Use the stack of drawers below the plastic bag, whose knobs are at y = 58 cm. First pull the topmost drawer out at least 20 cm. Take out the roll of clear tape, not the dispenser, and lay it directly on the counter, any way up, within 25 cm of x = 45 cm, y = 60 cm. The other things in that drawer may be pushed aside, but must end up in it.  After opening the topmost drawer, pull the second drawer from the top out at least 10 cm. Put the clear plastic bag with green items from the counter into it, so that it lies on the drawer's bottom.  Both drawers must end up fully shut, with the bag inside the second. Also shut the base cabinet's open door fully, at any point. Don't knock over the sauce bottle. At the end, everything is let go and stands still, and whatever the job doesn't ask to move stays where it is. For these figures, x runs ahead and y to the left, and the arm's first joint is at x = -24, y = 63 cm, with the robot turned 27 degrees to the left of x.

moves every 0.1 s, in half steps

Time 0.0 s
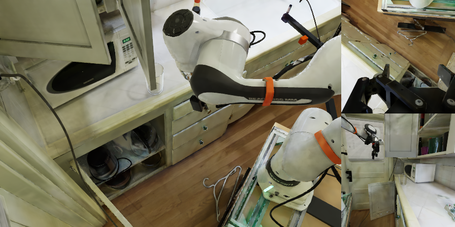C558 R529675376531594514461526412084e620611328

R475528463497516512460
R449554427496532524460
R427578396494544534460
R421590385495550537460
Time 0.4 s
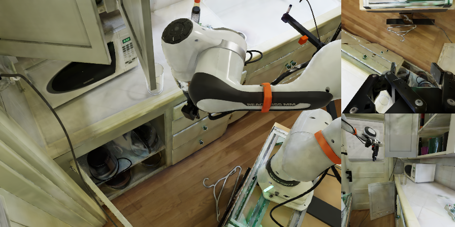C558 R521682366523597507446518418059e620612328

R422592383497550538460
R423592386497550536460
R424592390500548530460
R422592394501546527465
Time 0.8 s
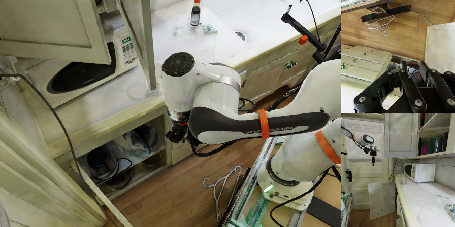C558 R508696348507600502427506432022e619612326

R415594400502540520474
R407598403503538514483
R402600405500534509493
R395604406500532504500
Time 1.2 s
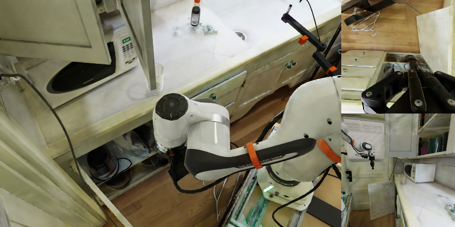C558 R496711333499600504416501446000e611611326

R391604411499532502500
R383600412500530500500
R378598410500530500500
R373598405497530501500
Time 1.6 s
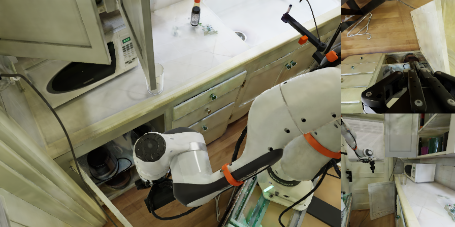C558 R483726320498600509409502459001e591611334

R371600400495530502500
R370604397493530501500
R370606393492530499500
R373610392494530499500
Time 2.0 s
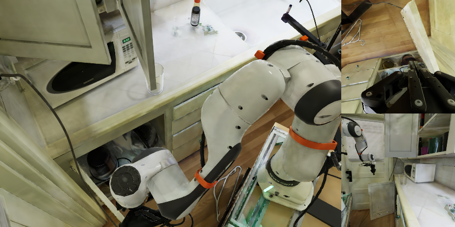C558 R467739307497600508404500471001e565619346

R375614397496530498500
R379616403501530498500
R392626418503528497500
R402636429506524496500
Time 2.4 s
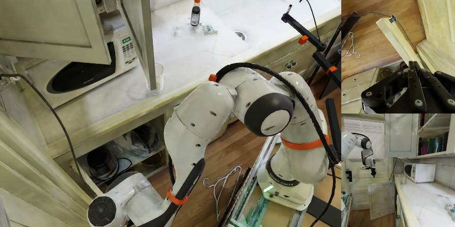C558 R452757292498600507401499484001e544635345

R426652455506518496500
R446662474505514498500
R469658497505508498500
R482648512504506502500
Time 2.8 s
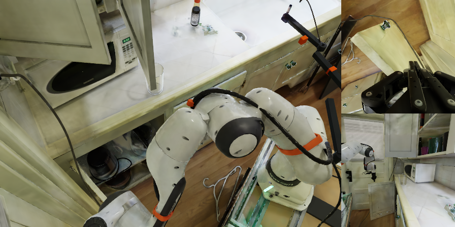C558 R448780288501600509401502490001e532651340

R500600526
R512556538
R524516545
R538498554505500504500
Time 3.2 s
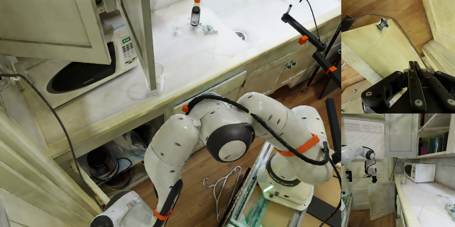C558 R449792292501600508400502491001e529656341

R556490572509494504500
R570486590514490502500
R584484613519488502500
R591482631522486501500
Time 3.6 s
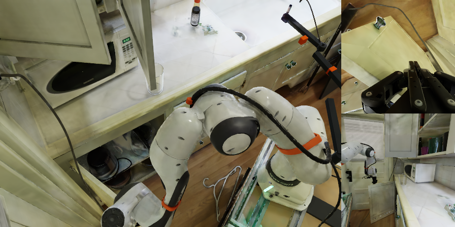C558 R457793303501599514401503486001e532651344

R593482647523484501500
R594480655523482501500
R586478658523482501500
R580476657522480499500
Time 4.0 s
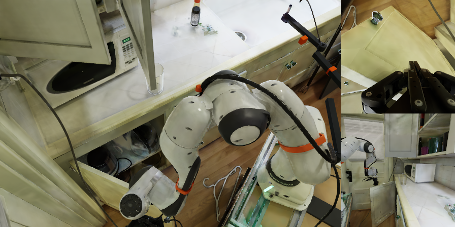C558 R468793325500597526402506479001e537643348

R569476657522480499500
R560476657520478498500
R547478658520478498500
R538478658520478498500
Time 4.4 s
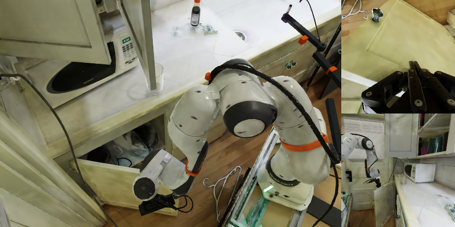C558 R476792348499593537405510471001e541638351

R524480659520478498500
R516480658520478498500
R504482657519478497500
R494482654519478497500
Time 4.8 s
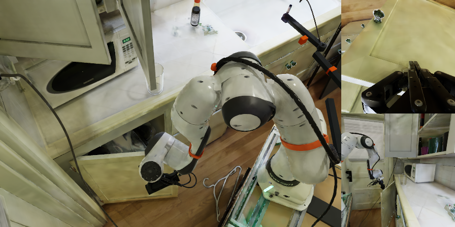C558 R478792372497588547408515464001e543637355

R479484652519478497500
R466486653520478498500
R456490640520478498500
R450498629519478497500
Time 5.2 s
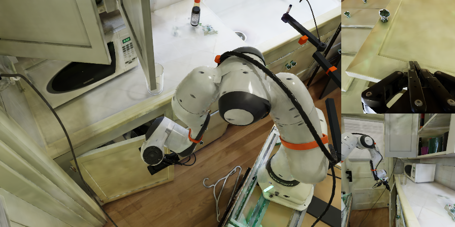C558 R475789395493582556412521458001e543638359

R449504607517478496500
R449508591517478496500
R454508570510484498500
R459508554505488498500
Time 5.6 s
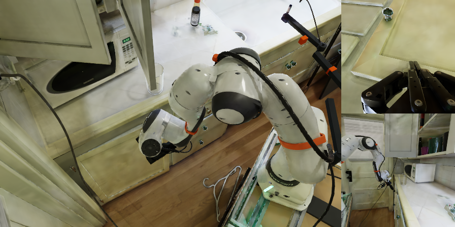C558 R470789408490578562415525454001e541641362

R460506546503492499500
R462504542500494500500
R464504543
R466506544
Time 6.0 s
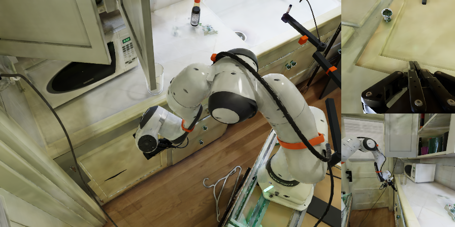C558 R467789412489577562416526453001e540644364

R472506534
R475502533
R475500533
R475498533
R475498533
R475498533
R475498533
R475498533
R504490515
R533482495
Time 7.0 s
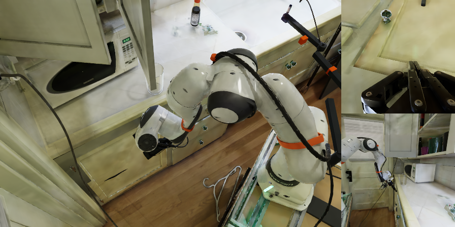C558 R467790413489578561416526452001e540644364

R570474485501498498540
R605466474499500497540
R636456498498502490540
R653448525497504486540
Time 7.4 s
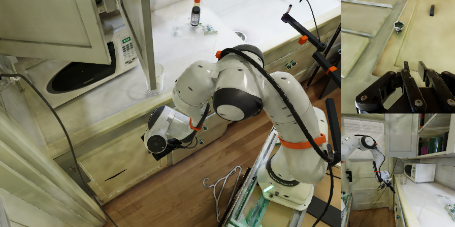C558 R479789411493579561417529453025e544639364

R663446552495506481540
R666448564494504478533
R665452568492504474524
R664454565492504474516
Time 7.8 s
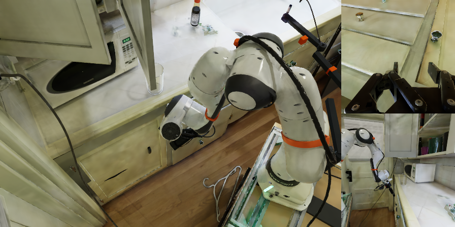C558 R503784422505579561419539456059e552631367

R661456562492506474507
R660456559491506476500
R656458557489506476500
R656458557489506476500
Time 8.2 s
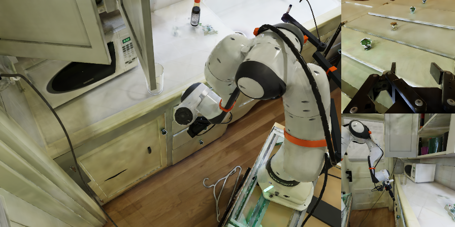C558 R527780434518579559423549459063e561626371

R653460558489506476500
R653462560491506476500
R628492562491506481500
R603520565493504486500
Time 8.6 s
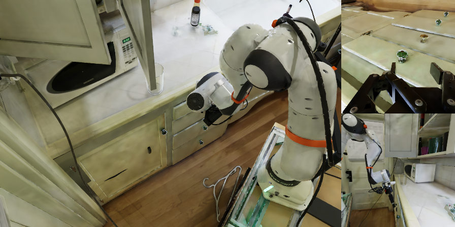C558 R549778444530578555427556460063e567625374

R562554564495500491500
R531582564495498496500
R510582557
R503574547
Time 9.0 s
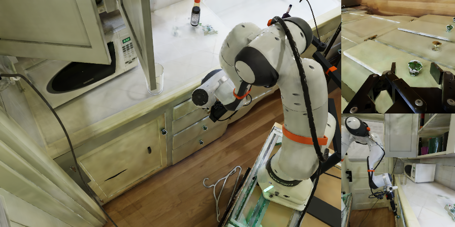C558 R556786452534578553429558460063e564630381

R499554537
R498536530
R497522523
R496512518
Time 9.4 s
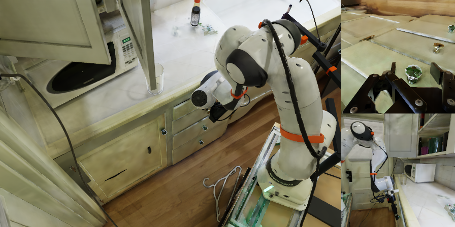C558 R557791454534577553430559459063e561635385

R496508514
R497504512
R497504512500498504460
R498504510500498504460
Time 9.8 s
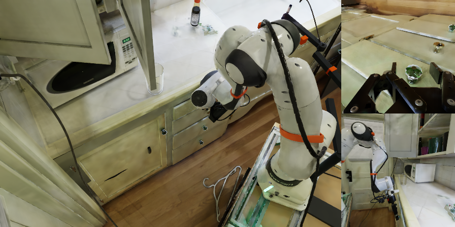C558 R556791455534577554430559459056e560636385

R498504510500498504460
R499502508498500504460
R499502506499500502460
R498500504499500502468
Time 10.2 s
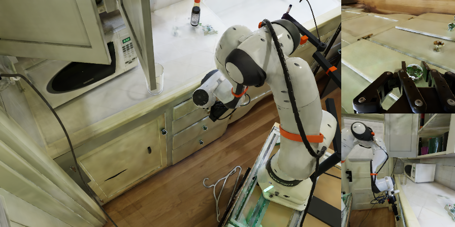C558 R556792456532578553429557459029e561636386

R505500493500500500472
R509500484500500500472
R523500462500500500472
R535500441
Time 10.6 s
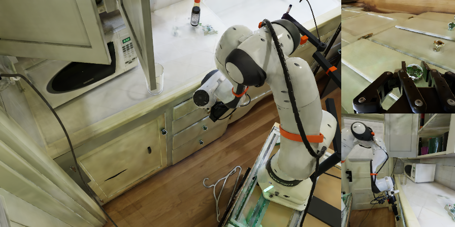C558 R556792456531578554429557459029e561635386

R555500408495504498490
R575500373492506494490
R592500344488510493490
R605500323489510491490
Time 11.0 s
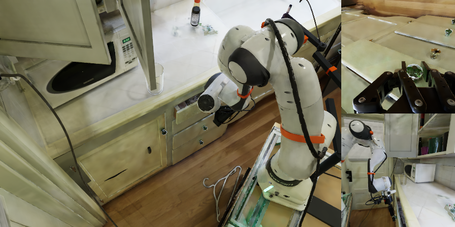C558 R561792447531579553429556459029e562633384

R612500313487510490490
R614500310487510490490
R614500310488510488490
R612500313488510488490
